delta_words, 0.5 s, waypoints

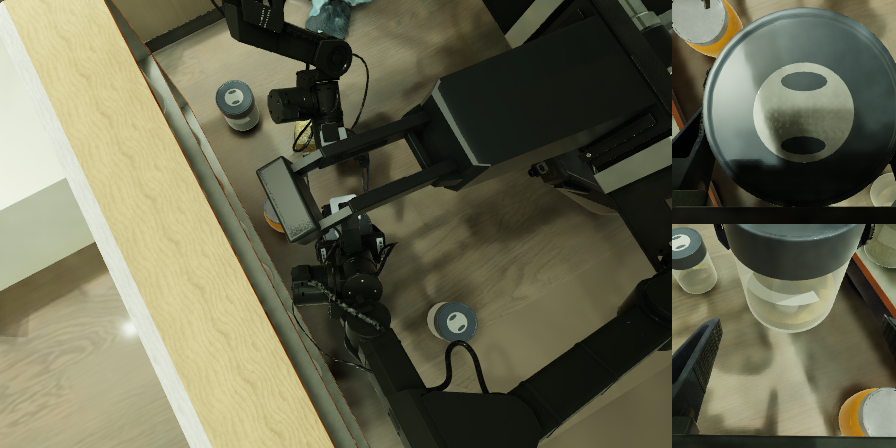R 3 781 199, 14 41 -90, -99 0 -15, 100. L 20 770 121, -8 83 55, 99 -1 17, 87. Camera 1055, 0 98 18, 100 0 0

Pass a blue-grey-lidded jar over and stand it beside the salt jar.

R up 1 near 1 tipaway 0 open 1 L left 6 up 6 away 8 tipaway 1 close 21
